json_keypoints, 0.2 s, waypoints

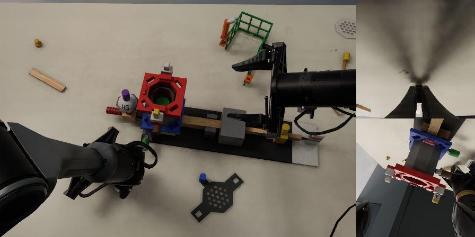R 298 -95 204, 28 81 -51, -94 12 -31, 86. L 233 227 20, 30 57 -76, -88 47 0, 6. Camera -4 23 705, 44 -2 -90, -1 -100 1
{"right": {"points": [264.4, -192.7, 266.0, 347.4, -101.7, 220.9, 247.7, -88.8, 187.7]}, "left": {"points": [197.0, 157.9, 111.1, 221.9, 232.7, 19.6, 244.9, 220.4, 19.6]}}

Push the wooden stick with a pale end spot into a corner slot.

{"right": {"points": [264.3, -192.7, 266.0, 347.3, -101.6, 221.0, 247.5, -88.8, 187.8]}, "left": {"points": [196.1, 154.6, 144.2, 222.8, 226.0, 51.0, 240.6, 216.8, 51.1]}}
